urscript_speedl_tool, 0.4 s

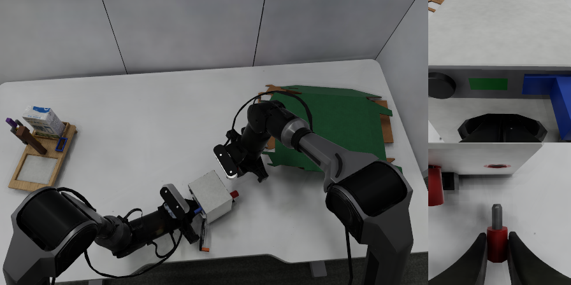R 59 787 321, -22 97 -12, -52 -1 85, 15. L -30 817 239, 76 46 46, 52 0 -85, 0. Camera 845, 0 89 45, 100 0 0

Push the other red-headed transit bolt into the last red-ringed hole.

speedl(in_tool([0.000, -0.001, 0.000, 0.00, 0.00, 0.00]), a=5) # right
rq_move(255) # right
speedl(in_tool([0.005, 0.001, 0.001, 0.00, 0.06, 0.01]), a=5) # left
rq_move(254) # left
